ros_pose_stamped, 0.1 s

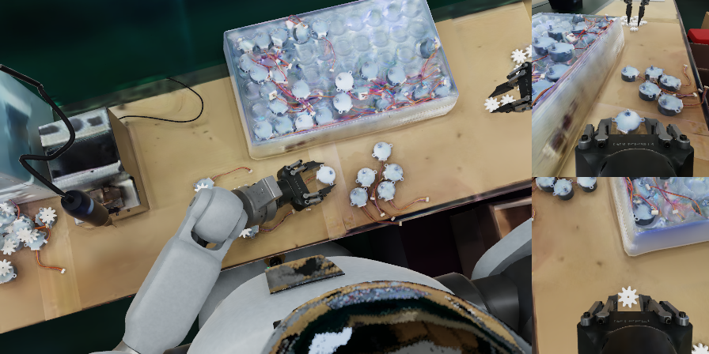R 315 -521 46, 6 30 -95, 98 -19 0, 32. L 261 -142 16, 18 -80 -57, -98 -22 0, 50. Camera 97 34 1014, 19 -5 -98, -25 -97 0
right_pose: {position: {x: 0.3152, y: -0.5211, z: 0.0459}, orientation: {x: -0.764, y: -0.627, z: -0.119, w: 0.097}}
right_gripper: {position: 0.0316}
left_pose: {position: {x: 0.2614, y: -0.1418, z: 0.0164}, orientation: {x: 0.692, y: -0.554, z: 0.362, w: 0.288}}
left_gripper: {position: 0.0503}

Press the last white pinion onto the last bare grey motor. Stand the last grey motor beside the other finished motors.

right_pose: {position: {x: 0.3137, y: -0.5194, z: 0.0460}, orientation: {x: -0.764, y: -0.627, z: -0.118, w: 0.100}}
right_gripper: {position: 0.0209}
left_pose: {position: {x: 0.2615, y: -0.1417, z: 0.0161}, orientation: {x: 0.692, y: -0.554, z: 0.362, w: 0.289}}
left_gripper: {position: 0.0363}
